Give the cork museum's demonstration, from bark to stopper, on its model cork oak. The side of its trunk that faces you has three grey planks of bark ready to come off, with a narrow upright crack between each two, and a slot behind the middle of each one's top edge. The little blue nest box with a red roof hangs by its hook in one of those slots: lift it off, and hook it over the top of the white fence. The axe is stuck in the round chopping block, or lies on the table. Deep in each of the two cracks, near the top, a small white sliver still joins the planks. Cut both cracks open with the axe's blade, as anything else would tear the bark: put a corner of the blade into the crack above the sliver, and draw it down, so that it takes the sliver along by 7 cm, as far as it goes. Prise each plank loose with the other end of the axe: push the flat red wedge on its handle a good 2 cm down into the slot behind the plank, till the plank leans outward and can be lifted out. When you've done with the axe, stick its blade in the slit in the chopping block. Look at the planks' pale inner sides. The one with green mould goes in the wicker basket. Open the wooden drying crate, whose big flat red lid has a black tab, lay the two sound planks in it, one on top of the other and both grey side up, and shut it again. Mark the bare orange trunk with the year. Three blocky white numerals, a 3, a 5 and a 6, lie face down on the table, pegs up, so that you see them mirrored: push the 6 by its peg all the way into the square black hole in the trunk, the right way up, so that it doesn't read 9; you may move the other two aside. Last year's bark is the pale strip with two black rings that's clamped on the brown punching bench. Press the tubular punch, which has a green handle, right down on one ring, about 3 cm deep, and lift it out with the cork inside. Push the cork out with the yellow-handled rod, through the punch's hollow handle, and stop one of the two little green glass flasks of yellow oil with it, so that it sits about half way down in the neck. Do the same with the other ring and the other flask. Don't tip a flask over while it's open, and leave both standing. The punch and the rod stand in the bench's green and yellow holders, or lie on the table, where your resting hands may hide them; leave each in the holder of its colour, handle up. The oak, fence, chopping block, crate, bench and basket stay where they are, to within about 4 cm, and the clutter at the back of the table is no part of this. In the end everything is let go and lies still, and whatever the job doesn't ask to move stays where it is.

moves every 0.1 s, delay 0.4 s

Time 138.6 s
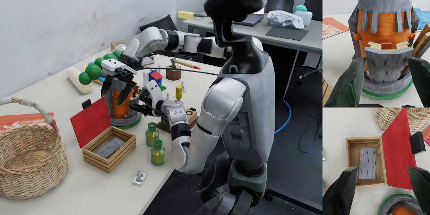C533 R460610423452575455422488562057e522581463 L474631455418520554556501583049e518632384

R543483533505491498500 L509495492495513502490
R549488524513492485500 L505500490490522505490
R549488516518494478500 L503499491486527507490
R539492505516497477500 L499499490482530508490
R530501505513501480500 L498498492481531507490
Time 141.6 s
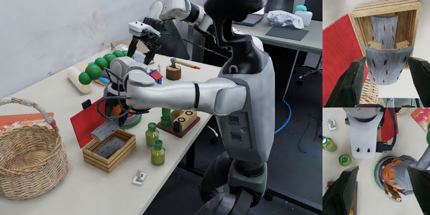C533 R479592447459581459420490559057e536569482 L463630422476596488577512438048e489580385

hold
hold
hold
hold
L500508501
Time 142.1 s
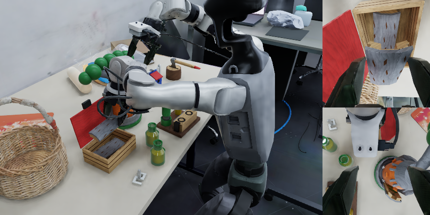C533 R479592447459581459420490559057e536569482 L462629422475596488578513439048e489580385

L499517502501501501490
L500526502
L500528502
L500525502e499508504
L500522502e499506504
L502522499
L503523499
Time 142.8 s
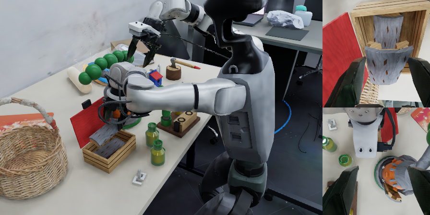C533 R479592447459581459420490559057e536569482 L461634422474596489578514439048e488583386

L502516498
L502509498
L502505498500500499514
L504505498499500499510
L504504498499500498507
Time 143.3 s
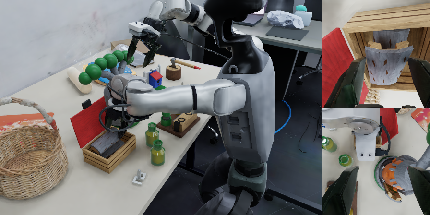C533 R479592447459581459420490559057e536569482 L461643423472596490577516439048e488586387

L504504498
L504504499
L503503499
hold
hold
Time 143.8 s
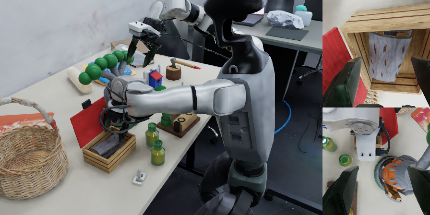C533 R479592447459581459420490559057e536569482 L460644423472595490578517439058e488587387

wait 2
R498509506495500504500 L500491500
R497518512491500507500 L500483500
R499531520487504513500 L500473500
R500536523486507517500 L500468500
R504539528486512516506 L500469500
